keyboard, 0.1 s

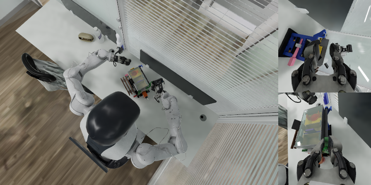R 121 1086 330, -52 39 76, 85 27 45, 9. L -83 1100 540, 95 31 -8, 31 -95 -1, 24. Camera 1312, 1 98 22, 100 -1 0

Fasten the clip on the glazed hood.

R> a1 f3 x9 L> x1
